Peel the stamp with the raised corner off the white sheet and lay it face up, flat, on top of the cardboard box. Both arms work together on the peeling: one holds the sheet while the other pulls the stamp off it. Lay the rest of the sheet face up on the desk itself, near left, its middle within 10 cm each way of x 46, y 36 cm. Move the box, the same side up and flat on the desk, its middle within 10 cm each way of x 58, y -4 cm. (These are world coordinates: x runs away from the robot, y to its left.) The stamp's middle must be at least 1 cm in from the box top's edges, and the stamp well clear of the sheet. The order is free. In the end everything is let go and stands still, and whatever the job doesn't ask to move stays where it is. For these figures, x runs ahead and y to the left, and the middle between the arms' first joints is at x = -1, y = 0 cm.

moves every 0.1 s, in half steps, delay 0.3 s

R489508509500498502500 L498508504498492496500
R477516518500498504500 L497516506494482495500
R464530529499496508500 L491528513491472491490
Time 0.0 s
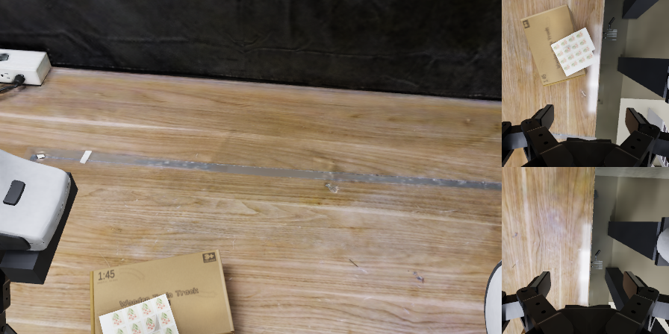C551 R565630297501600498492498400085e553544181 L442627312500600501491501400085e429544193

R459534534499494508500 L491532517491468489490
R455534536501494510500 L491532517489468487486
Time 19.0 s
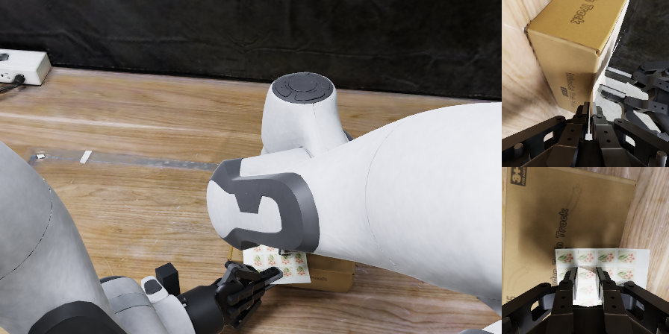C551 R515683361500600500505500400021e540555267 L511685348582519554498406535002e437559286

R500510500
R500510500
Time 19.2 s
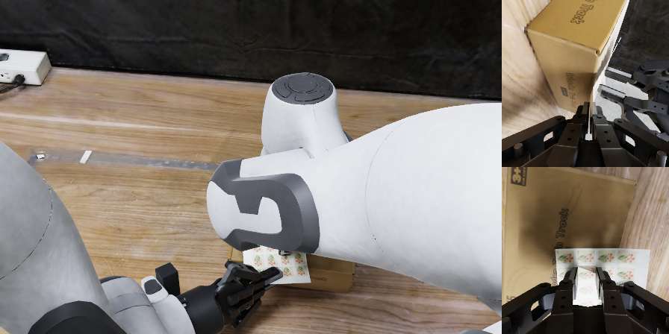C551 R515683361500600500506500400021e540555266 L511685348582518554498406535002e437559286

R500498500
R500488500
R498466500
R498446500
R500460500
R504490496
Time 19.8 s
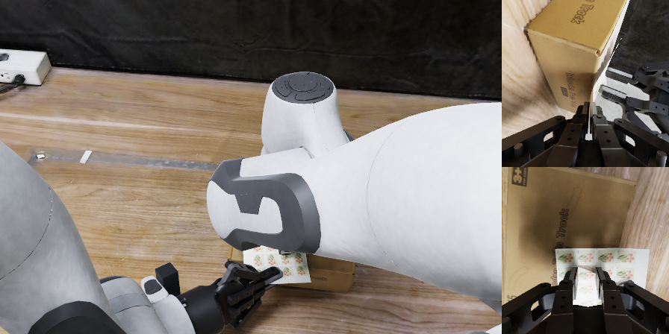C551 R515682361500600500506500400021e540554266 L511685348582518554498406535002e437559286

R502510498
hold
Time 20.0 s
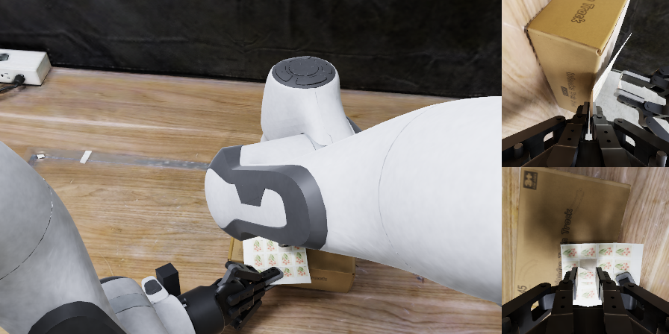C551 R514676362500600500505500400021e541553264 L511685347582518554498406535002e437560286

hold
hold
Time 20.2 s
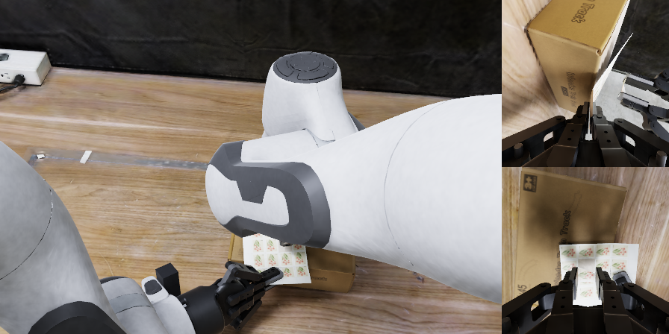C551 R515676361501600500505500400021e541552263 L511685347582518554498406535002e437560286

hold
hold
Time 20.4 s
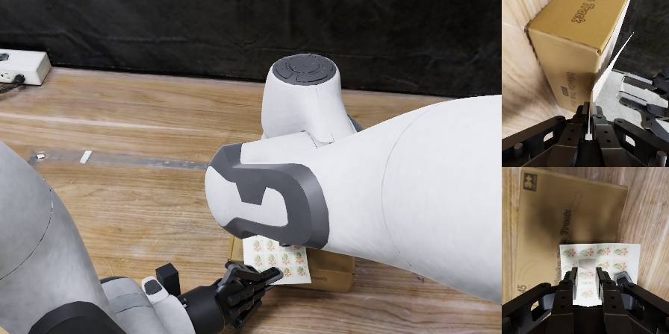C551 R515676361500600500505500400021e541552263 L511685347582518554498406535002e437560286

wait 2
R508500505 L487486489
R515500513 L476472476
R521500516 L455462468
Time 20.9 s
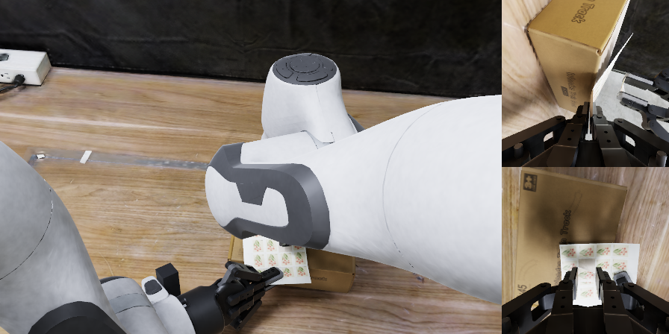C551 R515676361500600500505500400021e541552263 L511685347582518554498406535002e437559286

R519504516 L445458470498500498498
R513504511 L452470480
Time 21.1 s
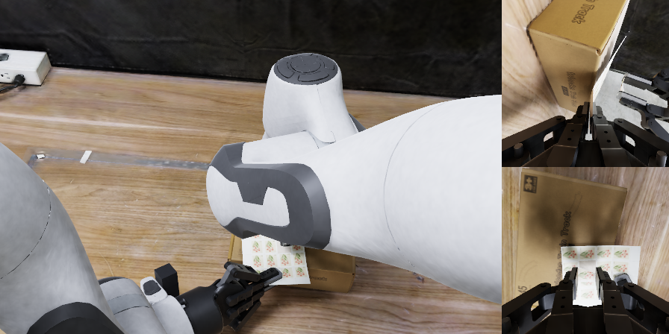C551 R516676362501600500505500400021e541552263 L509684346582519554499406535002e437558285

R507504509 L449482490496500496498
R504502506 L444492497494500497498
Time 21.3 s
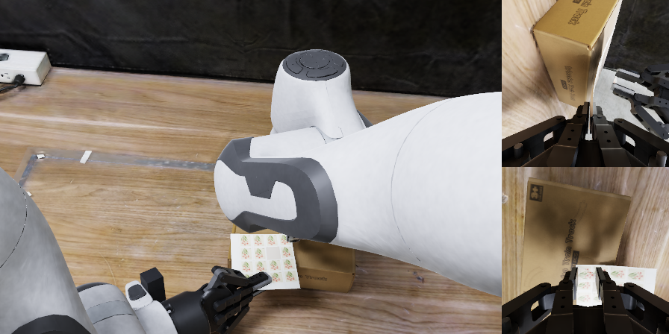C551 R518676363501600501505501400021e542552264 L504681343582520554499406535002e435554280

R504504506 L432496500494500497498
R504504506 L432492498492502497498
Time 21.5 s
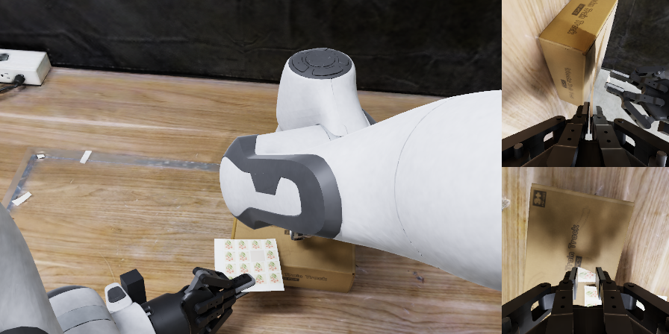C551 R520676364501600501505501400021e542553264 L499679341581521554499407537002e433551277

R504504506 L436494499492502497498
R504504506 L436492501492502499498
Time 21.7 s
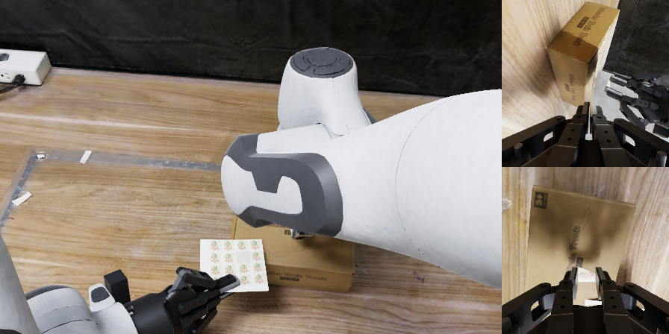C551 R520676365501600501505500400021e542553265 L490679342581522554498408540002e430551276

R504504506 L436494501494500499498
R503504508 L436494499492500497498
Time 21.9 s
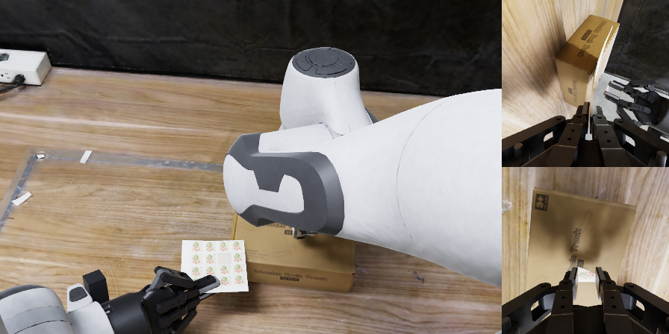C551 R521677365501600501505500400021e542553265 L484680341582523553498410543002e428550275

R502504506 L436496499492502497498
R504504506 L436494501494502497498
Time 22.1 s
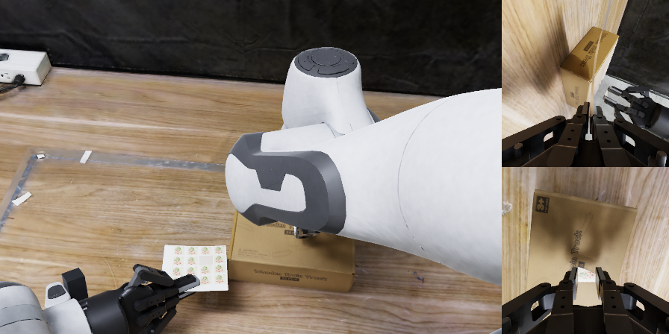C551 R521677365501600500505500400021e542554265 L477680342582525552498411545002e426550274

R504506506 L436494503494500497498
R502506506 L440496499492502497498
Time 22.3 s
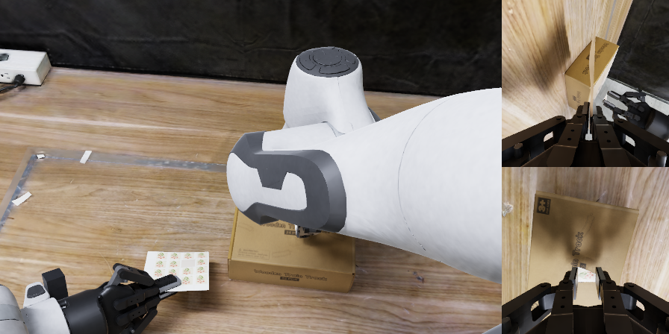C551 R522677366501600500505500400021e543554266 L470680342581527552498412548002e423550273

R502504506 L438496499492502497498
R502504506 L434496504492502497498
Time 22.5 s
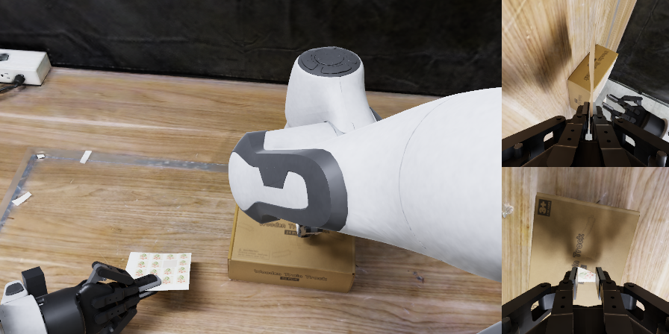C551 R523677366501600500505500400021e543554266 L460680342581528551498414551002e420550273

R505504508 L436496501494500497498
R505506508 L438496501494502497498
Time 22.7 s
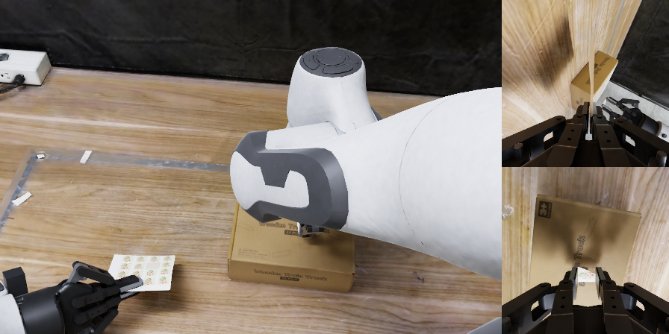C551 R523678367501600500505500400021e543554266 L455681342582529550498416554002e419550272

R505504508 L438496501492502497498
R504504506 L438496503492502497498
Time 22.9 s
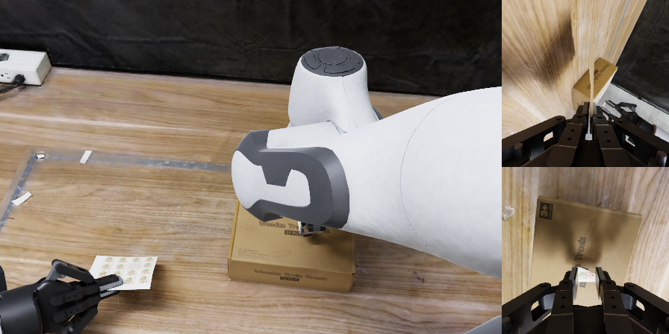C551 R524678367501600500505500400021e543554267 L448681342582531549498417556002e416550272

R502506506 L440504501490500497498
R502510506 L442514497488500497498
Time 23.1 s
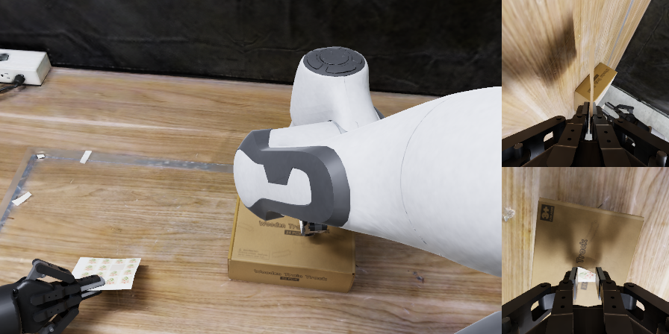C551 R524678368501600500505500400021e543555267 L441681342582532548497419558002e414551272

R502510506 L452514498488502497498
R501512506 L474522498488502497498
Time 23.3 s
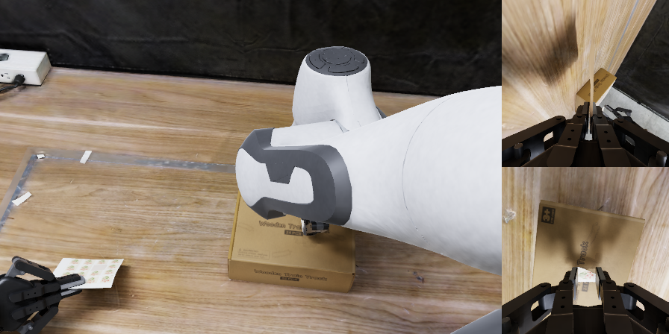C551 R525679368501600500505500400021e543555268 L432682342582534547497422562002e411552273

R498512504 L494528497488502497498
R498514504 L502532496488502497498
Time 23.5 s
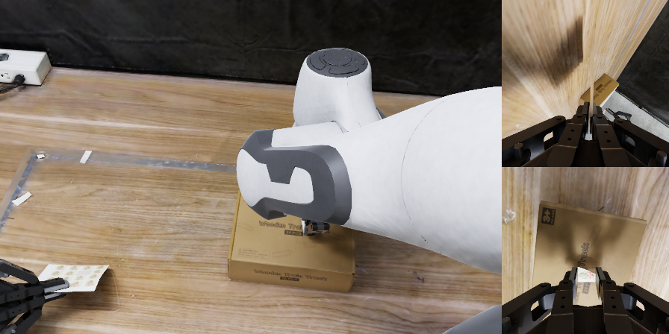C551 R525679368501600500505500400021e543555268 L427684342582536545497424565002e409553274

R498508502 L500512500494500497498
R498506502 L500506500496500498498
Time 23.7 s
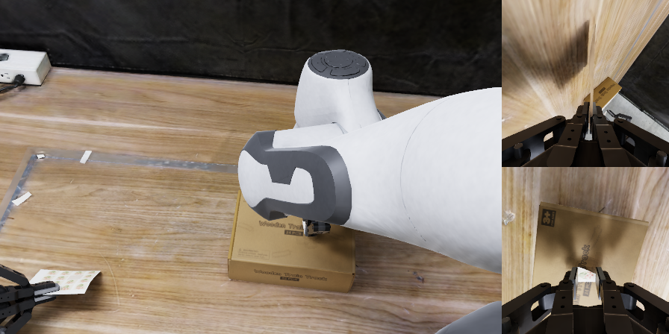C551 R526681368501600500505500400021e543556269 L424688341582538543497428570002e407556276

R498506502 L504508498494500499498
R498508502 L506514498494500499498
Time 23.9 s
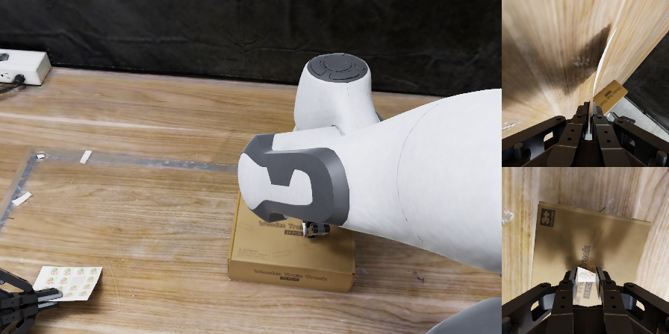C551 R526682368501600500505500400021e543556269 L424691341582539542497430572002e407558278

R498508502 L506510499496500496498
R498506502 L504508500496500496498
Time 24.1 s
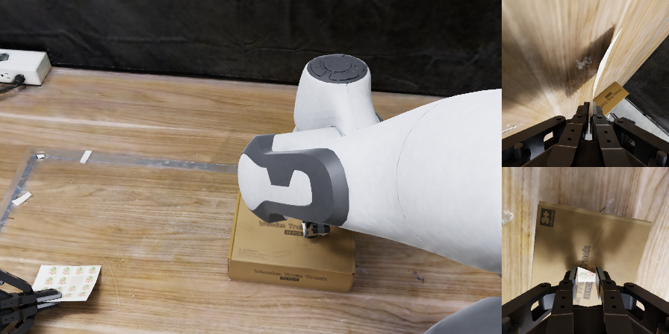C551 R526682368501600500505500400021e543557269 L424692341582540541496432573002e406558279

R498506502 L504506500
R498506502 L504508500496500498498
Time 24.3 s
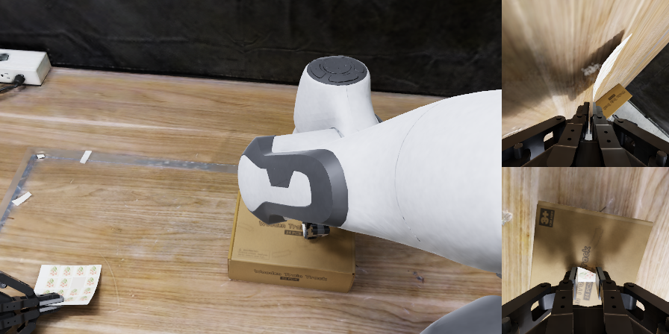C551 R526682369501600500505500400021e543557270 L424694341582540540496433574002e406559280

R498506502 L504504500
R498504502 L504498502
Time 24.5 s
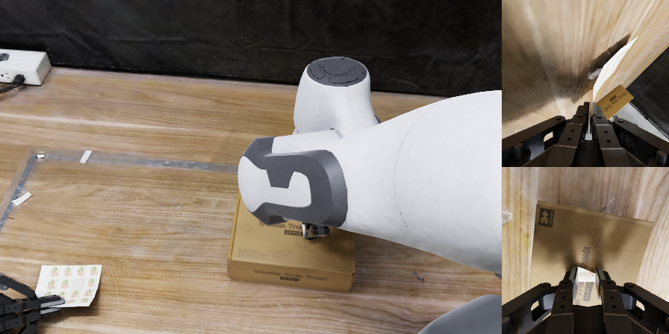C551 R526683369501600500505500400021e543557270 L424696340582540540496434575002e406560281

R498502502 L504494504
R496502502 L504494502
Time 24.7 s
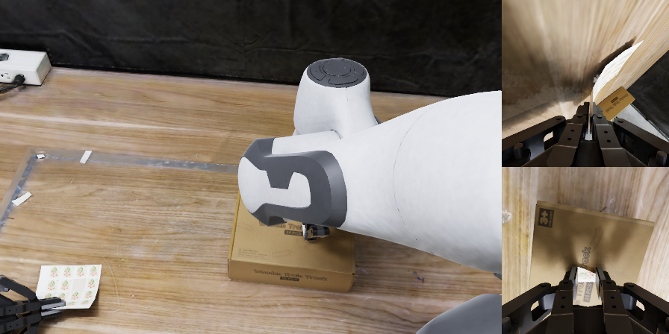C551 R526683369501600500505500400021e543557270 L424697340582541539496435576002e406561281

R496502502 L504494502
L502494502
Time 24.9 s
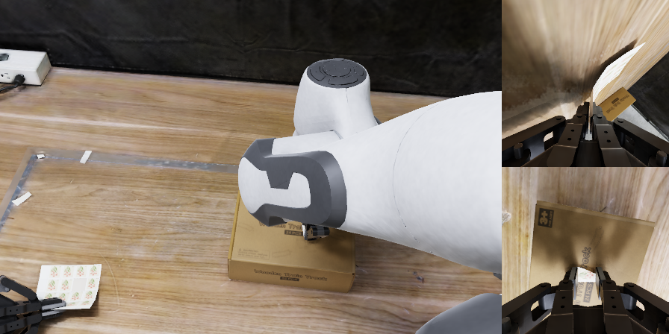C551 R526683369501600500505500400021e543557270 L424697340582541539496436576002e406561282

L502496500
hold
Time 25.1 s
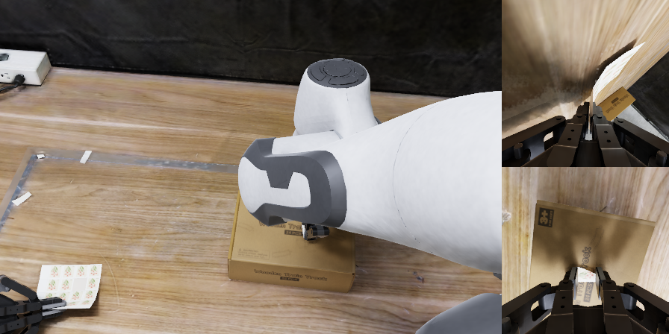C551 R526683369501600500505500400021e543557270 L424697340582541539496436576002e406561282

hold
hold
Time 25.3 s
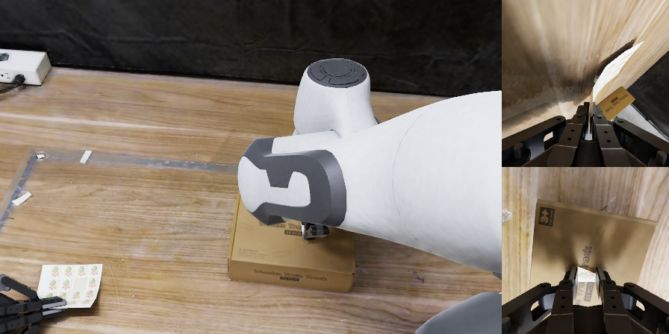C551 R525683369501600500505500400021e543557270 L424697340583541539496436576002e406561281

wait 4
R500500500498500500518 L500500500500502500516
R500500500498500500518 L500500500500502500516
R500500500500500500518 L498500502500500500515
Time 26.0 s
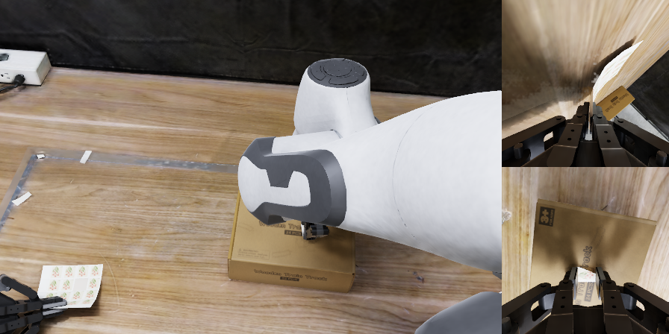C551 R525684369500600500505500400021e543557270 L424696340583541539496436576002e406561281

R500498500502500500511 L498500502500500500507
hold
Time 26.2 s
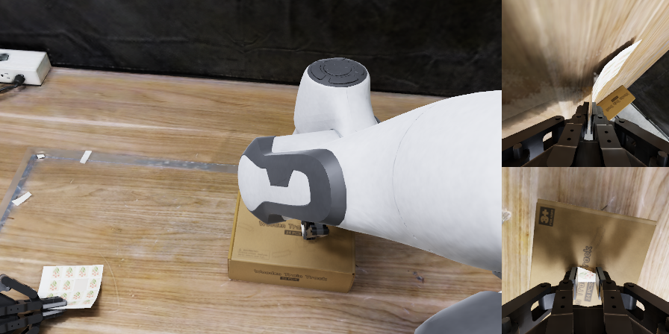C551 R525684369500600500505500400025e543558270 L424696340583541539496436576008e406561281

R502496498
hold
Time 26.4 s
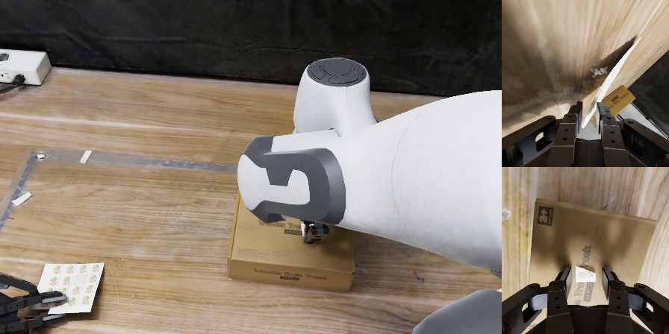C551 R525684369500600500505500400039e543558271 L424696340583541539496436576019e406561281

hold
hold
